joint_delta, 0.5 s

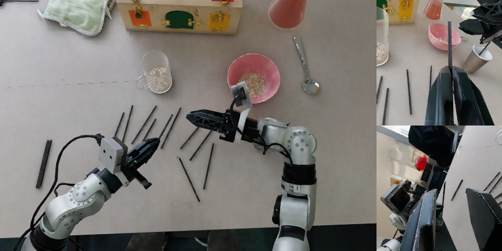R joints -57 -26 -2 25 102 77 -2, 336 4 198, 24 97 -9, 34 -17 -92, 27. L joints -13 56 6 -39 -91 43 9, 282 83 175, 70 -68 -23, -59 -73 35, 3. Camera 158 2 860, 23 2 -97, 4 -100 -1

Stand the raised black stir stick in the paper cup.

R497506504498507498496501 L502501504500499499501497
